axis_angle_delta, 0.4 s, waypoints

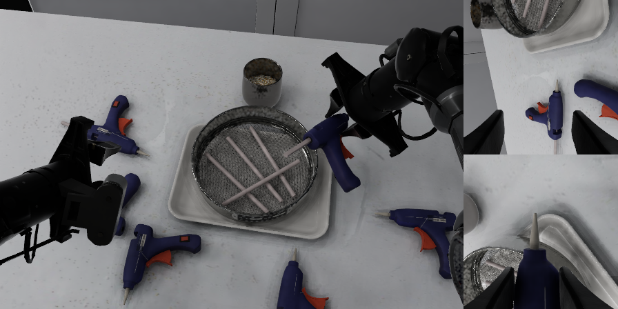R 499 -129 124, 25 31 -92, -60 -70 -40, 29. L 339 186 151, 74 -24 -62, -60 18 -78, 53. Camera 4 -47 718, 56 10 -82, 17 -98 0

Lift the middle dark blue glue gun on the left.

right position: 5.0 -9.7 -7.6; rotation: -0.84 -0.13 0.52 36.1; gripper: 0.0
left position: -1.9 6.7 -5.9; rotation: 0.44 0.85 0.30 39.2; gripper: 5.2
